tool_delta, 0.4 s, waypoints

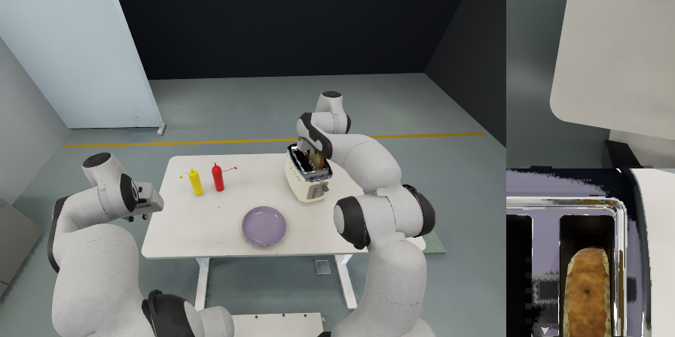R 275 735 778, 0 100 0, 96 0 26, 15. L -411 709 430, 0 100 -1, 98 0 18, 35. Camera 961, -1 74 68, 100 2 0

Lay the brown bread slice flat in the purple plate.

R500500394500500501501 L500500500500500500501
